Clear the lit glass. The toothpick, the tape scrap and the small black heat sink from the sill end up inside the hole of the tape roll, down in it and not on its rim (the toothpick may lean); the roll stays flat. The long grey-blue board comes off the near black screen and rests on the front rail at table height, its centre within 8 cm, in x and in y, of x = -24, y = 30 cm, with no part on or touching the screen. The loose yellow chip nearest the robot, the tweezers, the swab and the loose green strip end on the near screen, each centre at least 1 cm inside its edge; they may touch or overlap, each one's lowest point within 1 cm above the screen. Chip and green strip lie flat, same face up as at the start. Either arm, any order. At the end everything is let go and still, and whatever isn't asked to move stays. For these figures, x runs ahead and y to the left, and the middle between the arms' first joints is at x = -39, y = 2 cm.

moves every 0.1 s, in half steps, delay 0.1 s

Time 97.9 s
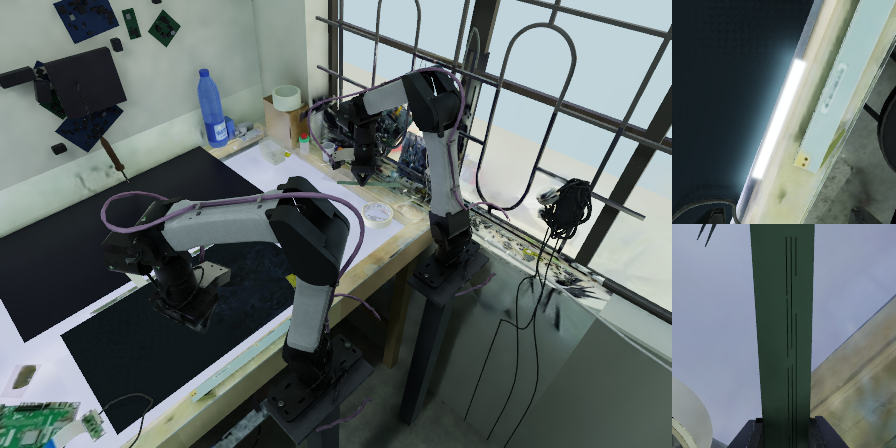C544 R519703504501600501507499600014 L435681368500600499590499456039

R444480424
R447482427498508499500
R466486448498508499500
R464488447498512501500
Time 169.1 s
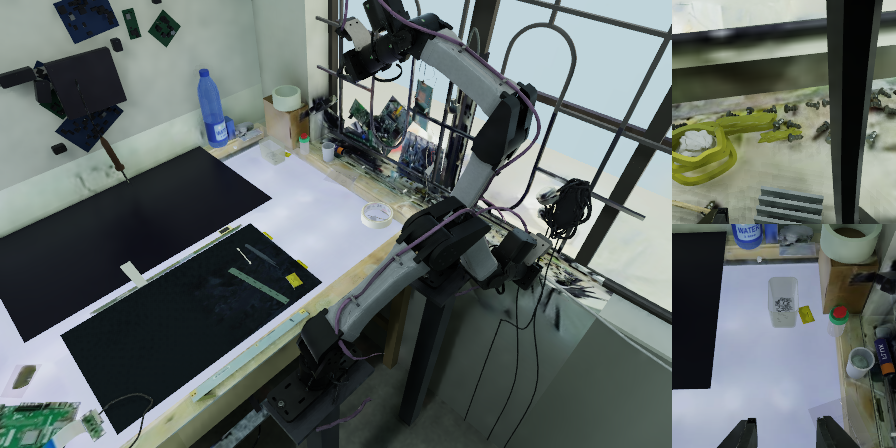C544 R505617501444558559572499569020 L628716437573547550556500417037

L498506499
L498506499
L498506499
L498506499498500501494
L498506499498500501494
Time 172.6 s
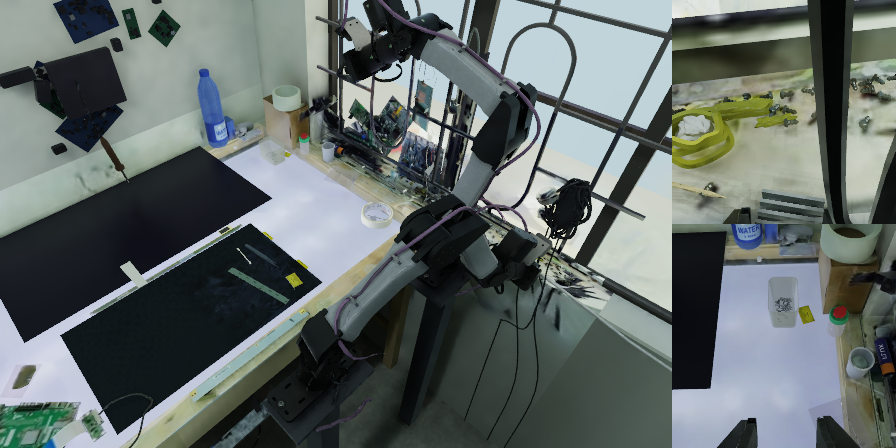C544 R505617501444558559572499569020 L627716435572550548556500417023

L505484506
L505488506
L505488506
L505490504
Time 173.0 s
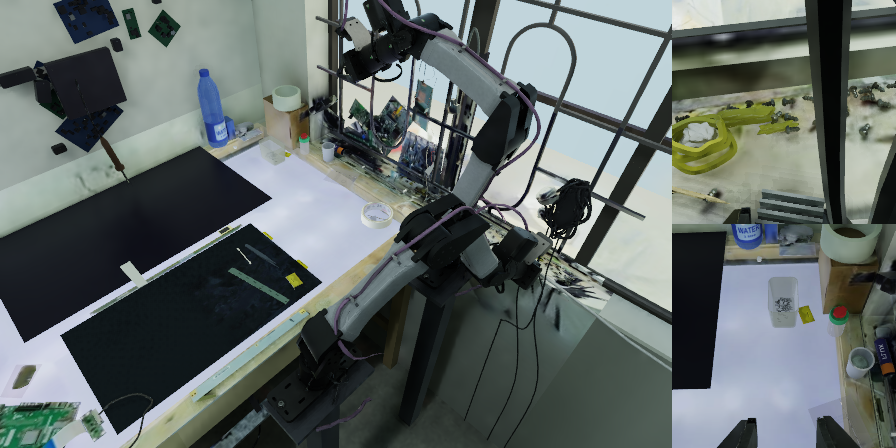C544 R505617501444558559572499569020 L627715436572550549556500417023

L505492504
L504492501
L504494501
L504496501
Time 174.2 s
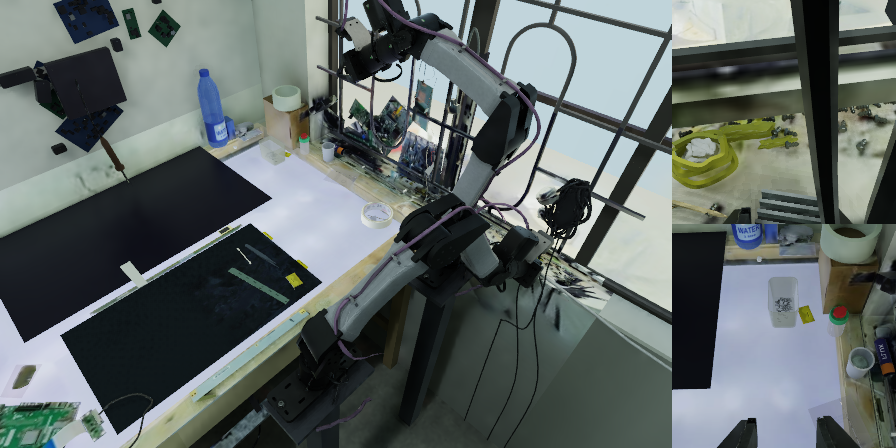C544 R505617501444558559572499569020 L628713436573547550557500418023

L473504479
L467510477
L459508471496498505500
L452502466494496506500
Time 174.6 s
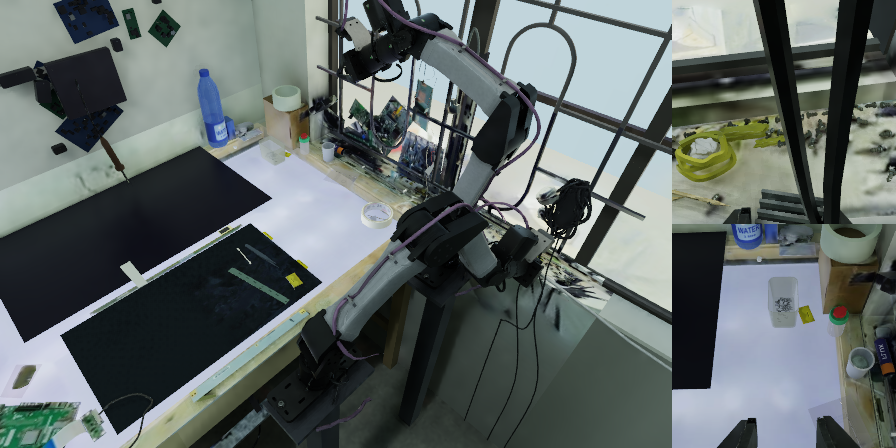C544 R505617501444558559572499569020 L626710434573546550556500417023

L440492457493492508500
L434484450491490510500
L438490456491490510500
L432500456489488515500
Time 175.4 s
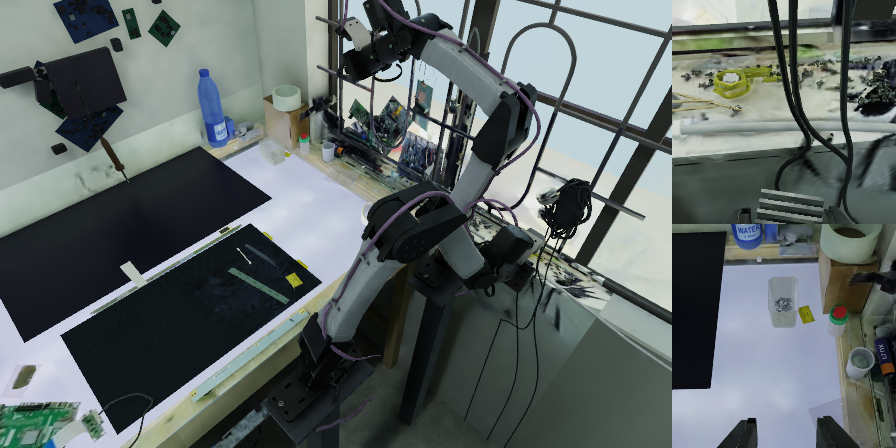C544 R505617501444558559572499569020 L610697420568550553562499422023

L416528460484486524500
L400530451481484528500
L420530461484488524500
L419530465484488524500
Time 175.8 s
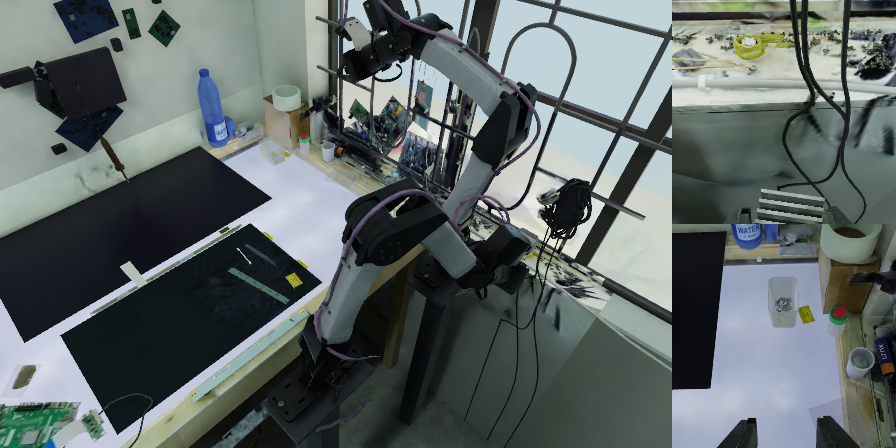C544 R505617501444558559572499569020 L602692414563555554566498425022

L407538463483488528500
L391540454480488531500
L411538464483490528500
L409538468483492528500
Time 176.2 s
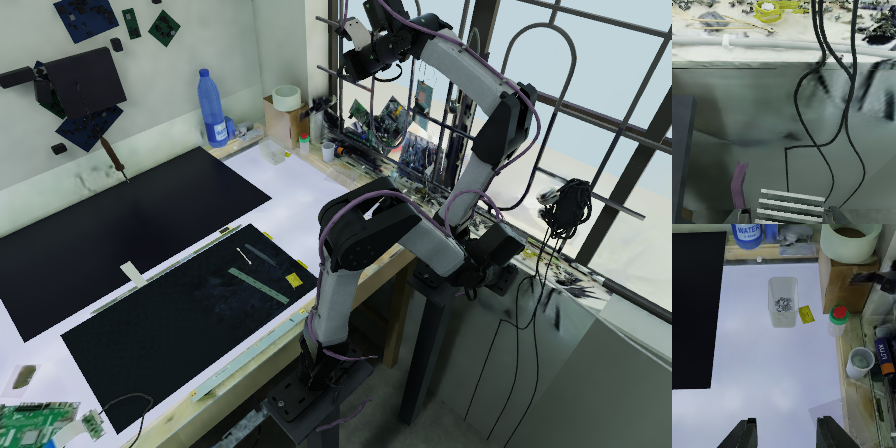C544 R505617501444558559572499569020 L592688409559561554569497428022

L399546467482492530500
L382548462479494533500
L405544469482494530500
L405544475480494530500
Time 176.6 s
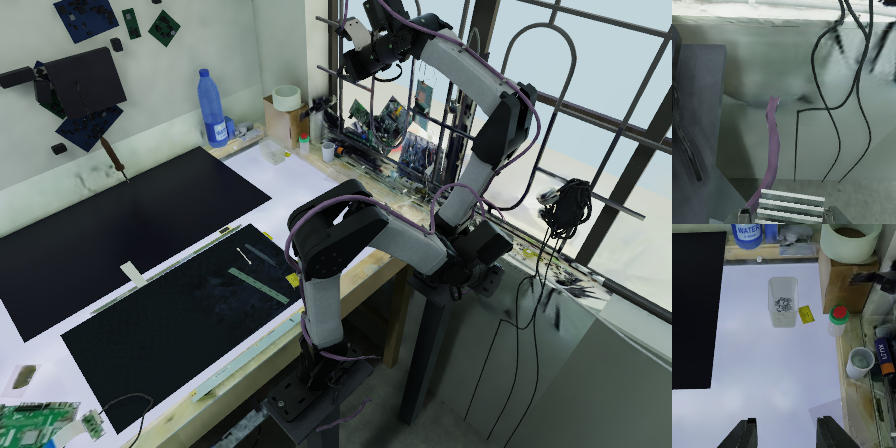C544 R505617501444558559572499569020 L583686405555565552571497429022

L397552475480496531500
L380554474477496535500
L401550480480496530500
L403550489479494529500
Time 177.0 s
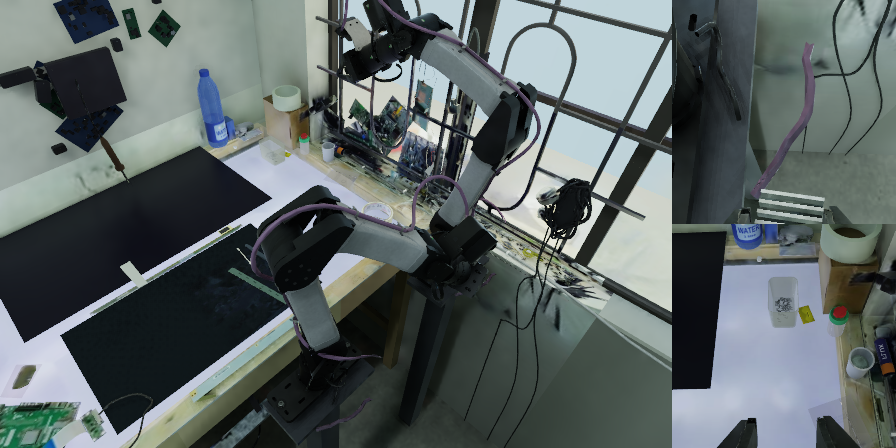C544 R505617501444558559572499569020 L572684402550570550572498431022

L395556493475494532500
L377558498475492534500
L404552492479496529500
L409554497477496528500
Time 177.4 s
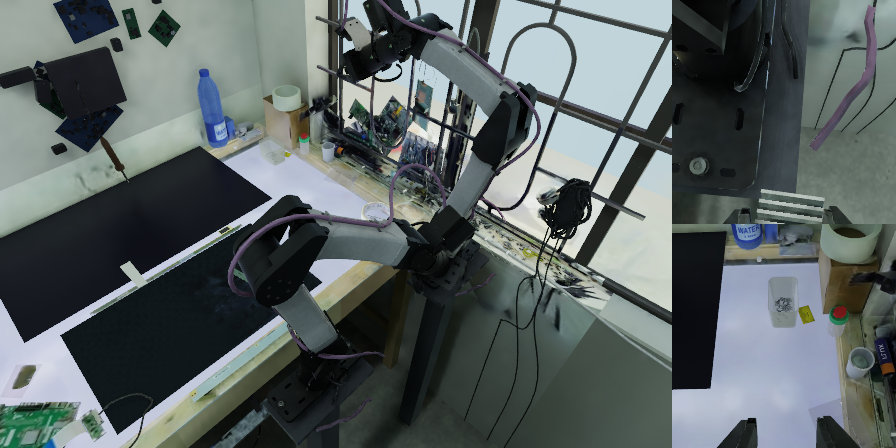C544 R505617501444558559572499569020 L559683405544576549577497436022

L408558507477494528500
L395556520475490528500
L419550506478496525500
L430550510478498523500
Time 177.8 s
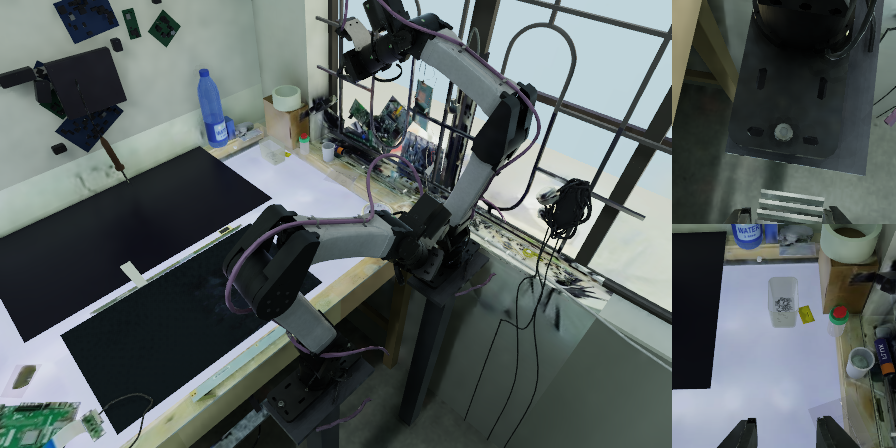C544 R505617501444558559572499569020 L547684410536580548581498442022

L435550522477496520500
L429548541475490520500
L448542526478494516500
L463536531481498513500
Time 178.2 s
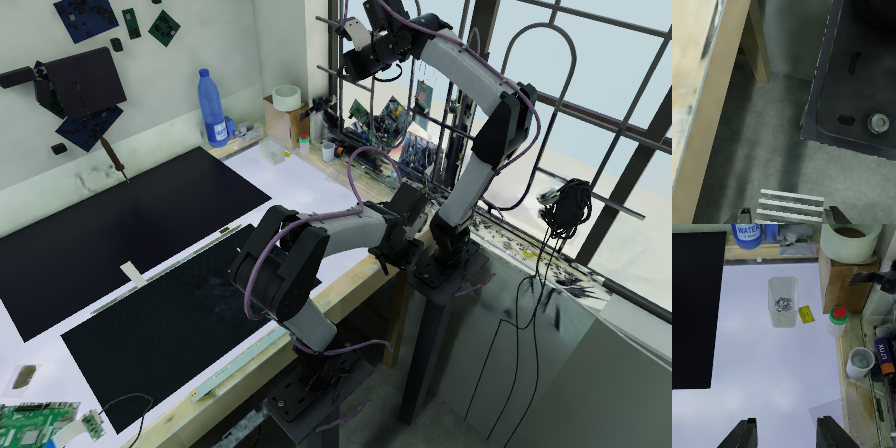C544 R505617501444558559572499569020 L538687418528584546586500448022

L467538540479498513500
L460542561478492512500
L469538541480494511500
L478538537481496509500
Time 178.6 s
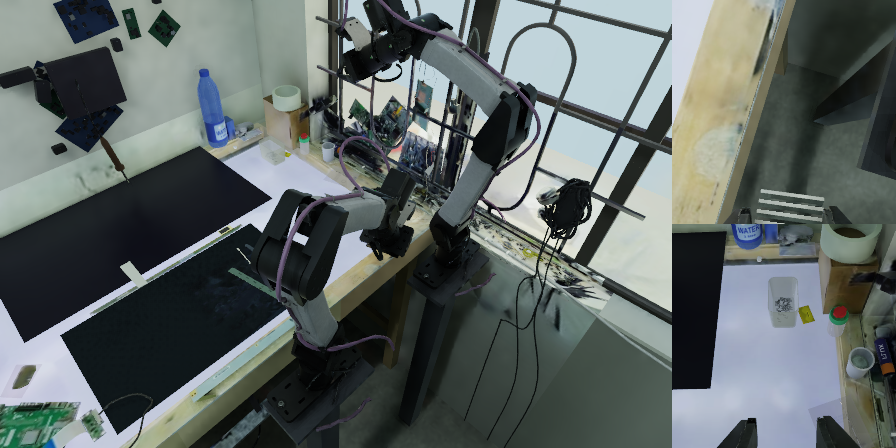C544 R505617501444558559572499569020 L533689428523587544588501453022

L484538545481498509500
L480544565481494509500
L480544544481496509500
L484546539481496507500
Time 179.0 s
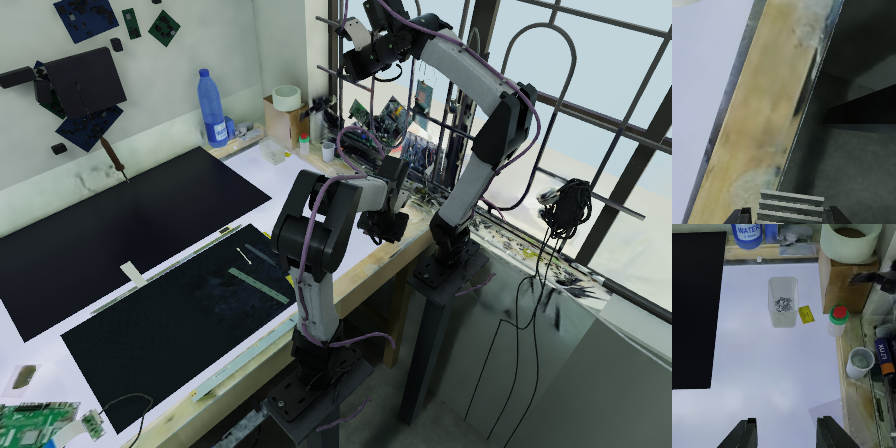C544 R505617501444558559572499569020 L532690439519588543590501457022

L490544547479496506500
L488548565479494506500
L485548541479494506500
L485552535477494508500
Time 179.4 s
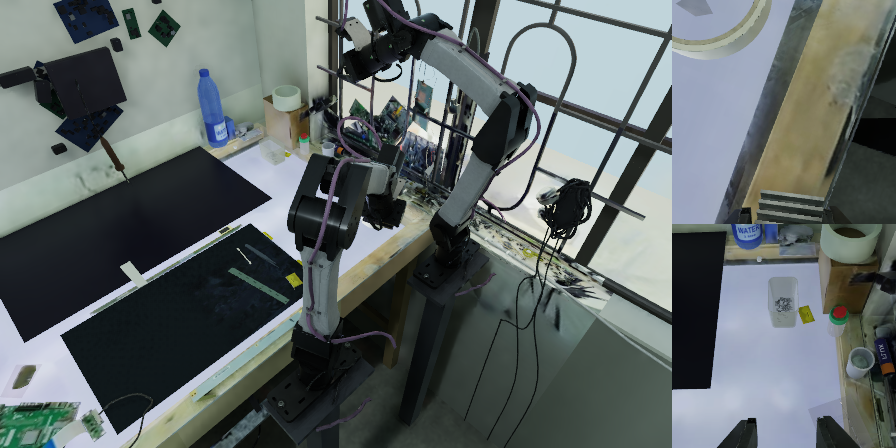C544 R505617501444558559572499569020 L532691449517589542591501460022

L486554538475496507500
L489558557475494507500
L485558535475494507500
L485560529472494508500
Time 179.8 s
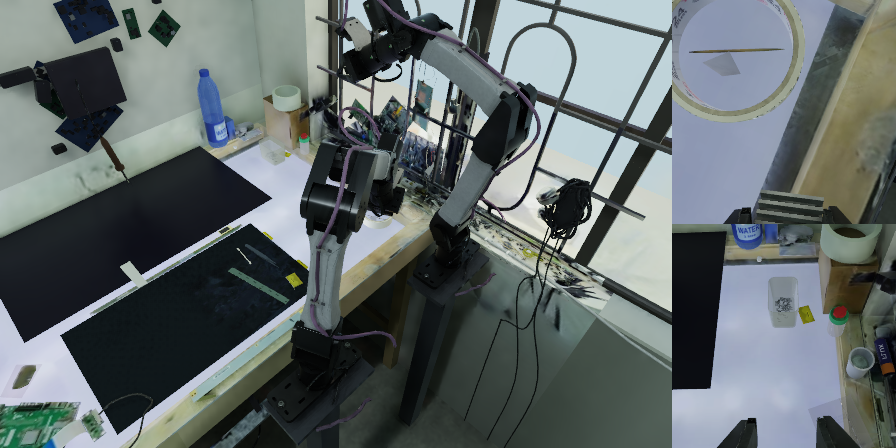C544 R505617501444558559572499569020 L532692462515590542593501463022

L488562534472494508500
L490564547472494508500
L483566528472494508500
L479568513470494508500
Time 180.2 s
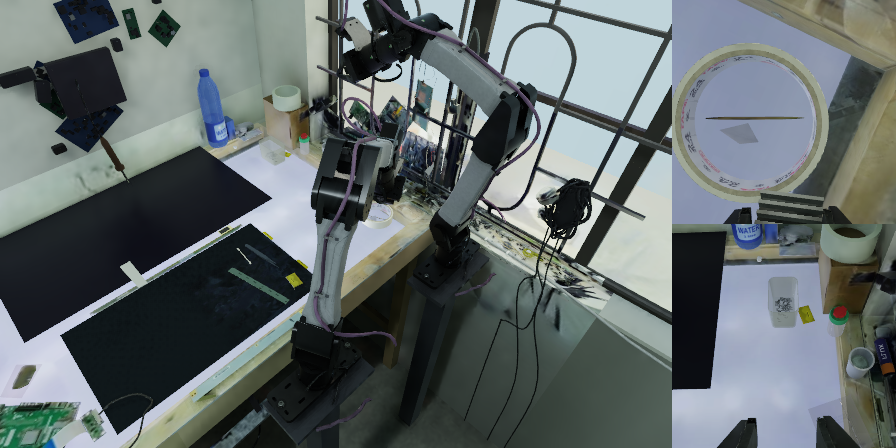C544 R505617501444558559572499569020 L534694475514591540594501465022

L480564504470494508500
L483564507473494506500
L483566501473494506500
L480568492473494506500
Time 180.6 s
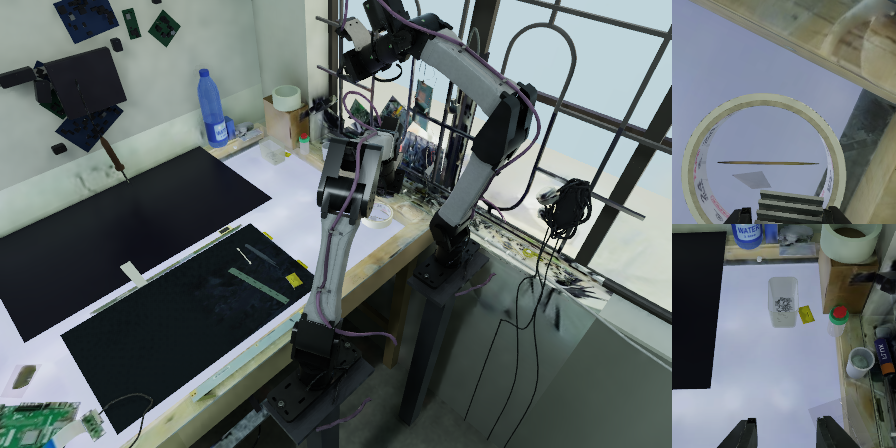C544 R505617501444558559572499569020 L535695481513591539594501467022

L479566487473494506500
L479564487475496507500
L481562488475496505500
L481564488475494505500
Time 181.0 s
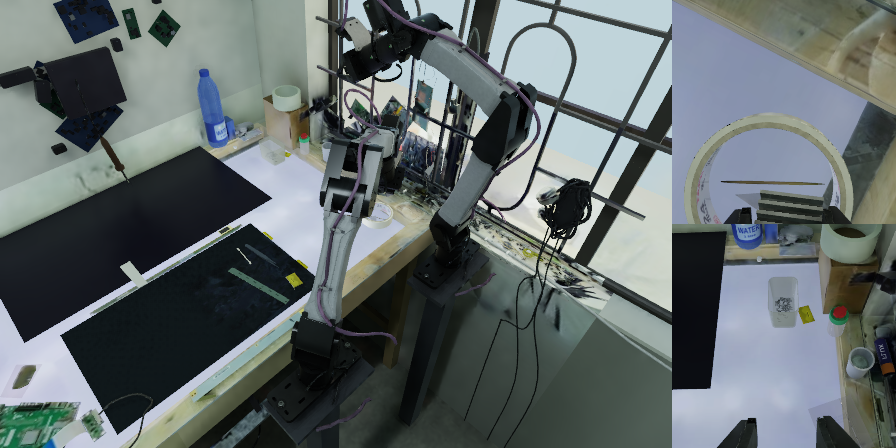C544 R505617501444558559572499569020 L535696485512592537595501467022

L481564488475494505500
L478564483475496507500
L478564477475496505500
L477562472477496506500
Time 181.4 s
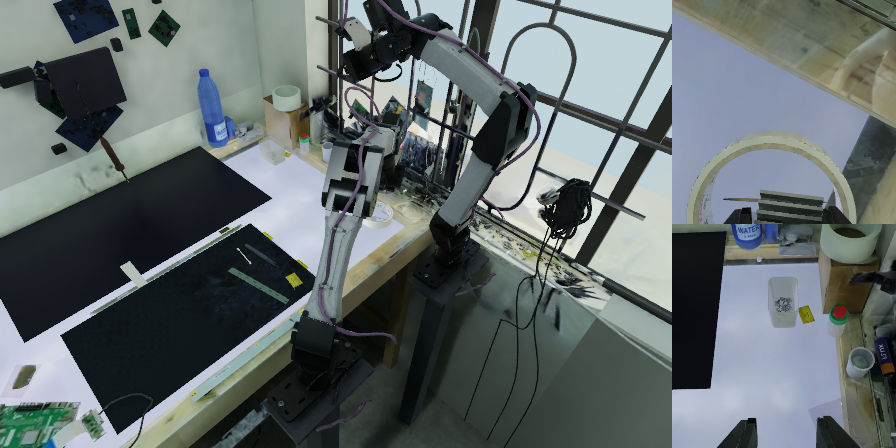C544 R505617501444558559572499569020 L535696488511592537595501468022

L477562472477496506500
L479562473477496506500
L479562473477496506500
L482554476480496504500
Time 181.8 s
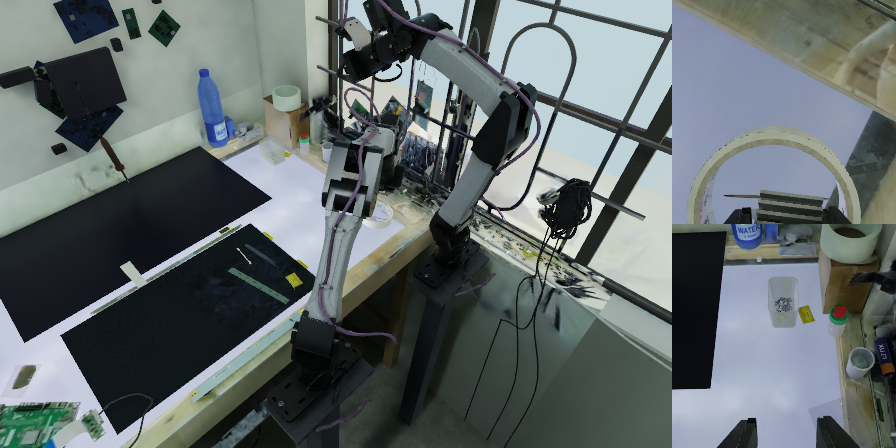C544 R505617501444558559572499569020 L535698487510593534595501468022

L487536481486498504500
L495512490494500500500
L501500496
hold
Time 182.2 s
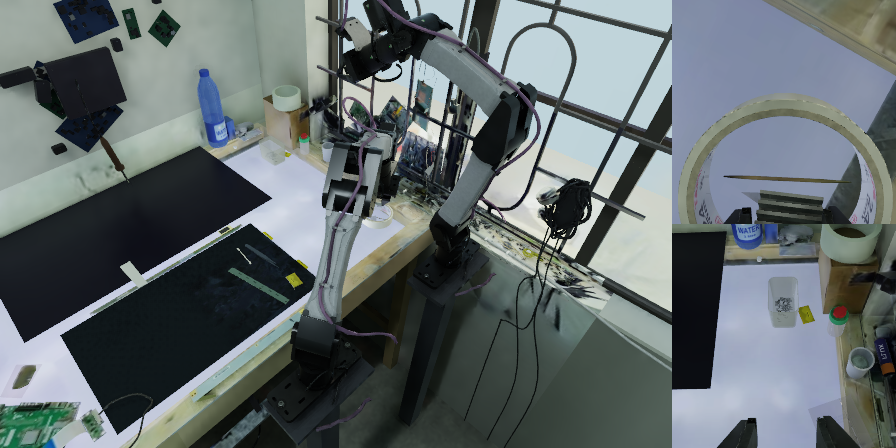C544 R505617501444558559572499569020 L532704484508596527595501470022

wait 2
L501504502
L501510504
L500522506499500502500
L500532508
L500530508
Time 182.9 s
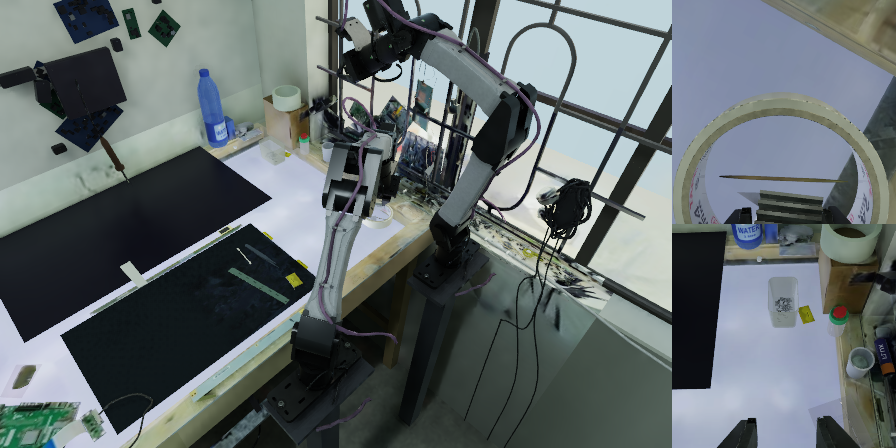C544 R505617501444558559572499569020 L532705484508596527595500470022

L499528510499500502500
L499524510
L501524511
L500522513502500501500
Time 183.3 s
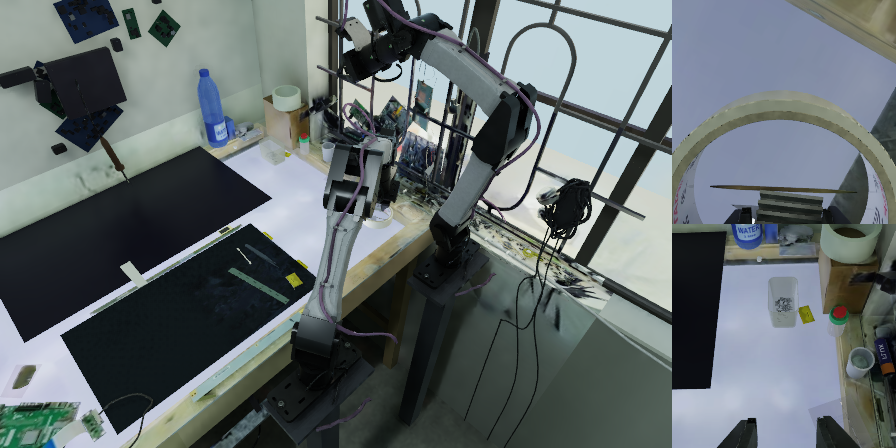C544 R505617501444558559572499569020 L532709484508597524595500470022

L501522511
L499522510500500500500
L499518510
L499514510
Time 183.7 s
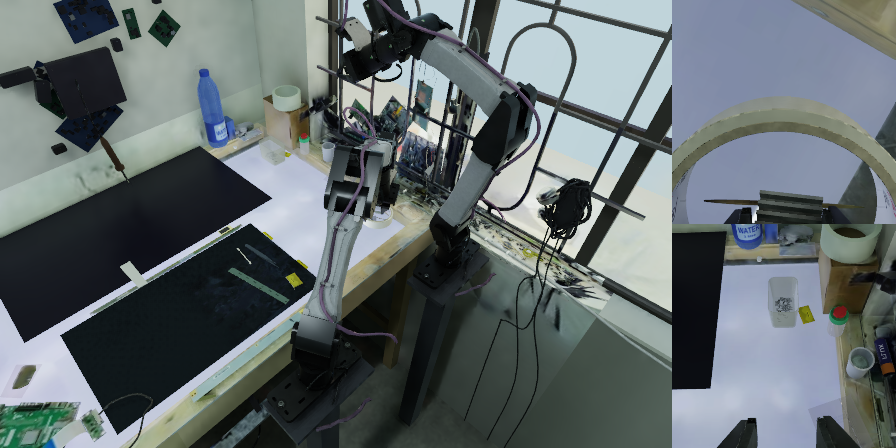C544 R505617501444558559572499569020 L532712484507597523595500470022

L503506511
L503502511504500501514
L505502512504500499512
L505502512504500499508
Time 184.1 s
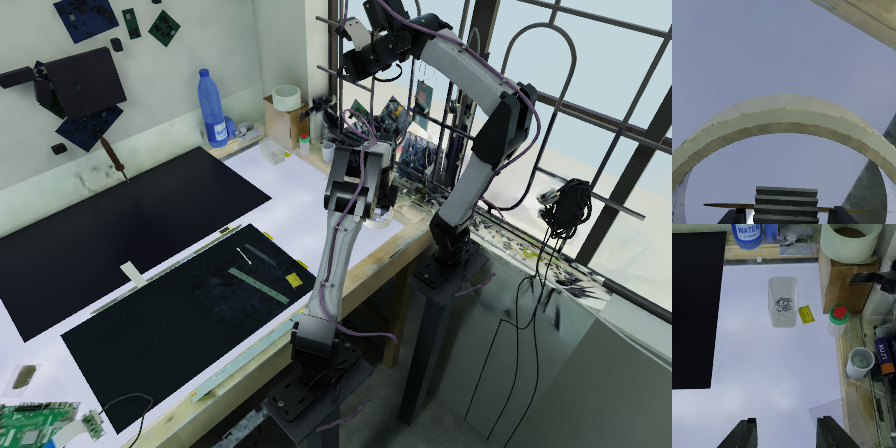C544 R505617501444558559572499569020 L532713484507597523595500470026

L505502512
L503500509
L502500507
L503498505
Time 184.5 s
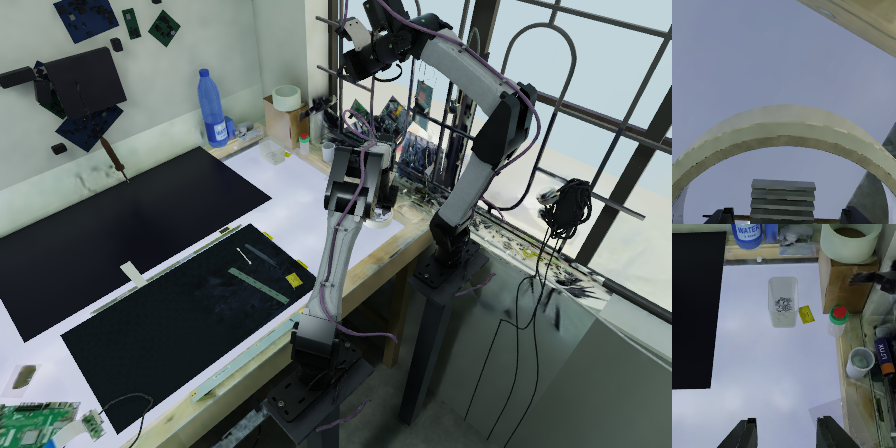C544 R505617501444558559572499569020 L532714484507597524595500470034

L501498504
hold
hold
hold
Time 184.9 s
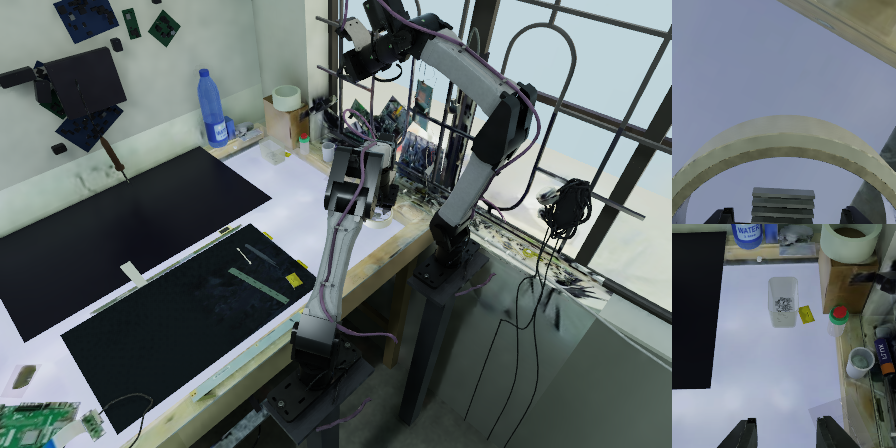C544 R505617501444558559572499569020 L532713485508597525595500470034

L501492498
L501484498502500501500
L501474498502500499500
L499462496504500499500
L500450494507500498500
L500436494509500497500
L498426487509500497500
L496418484511500497500
